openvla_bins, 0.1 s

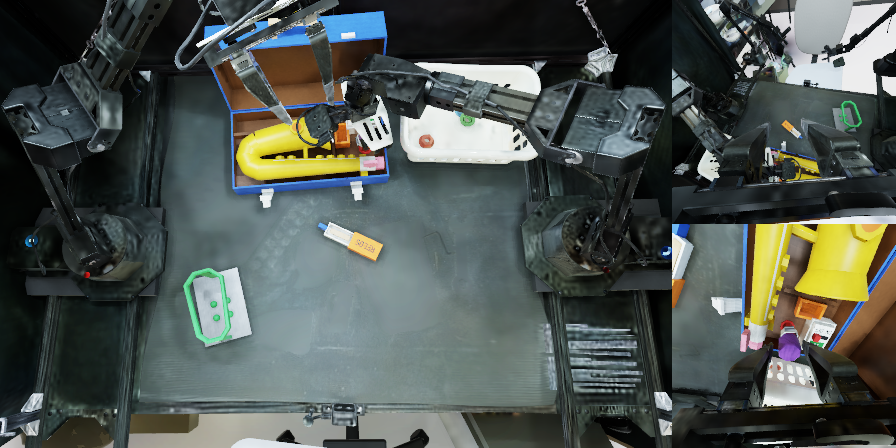R 62 -183 837, 2 21 98, -36 -91 21, 44. L -33 -137 476, 39 83 39, -92 39 10, 46. Camera 860, -2 -22 -98

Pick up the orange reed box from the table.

128 127 121 128 129 128 187 128 128 128 128 128 128 195
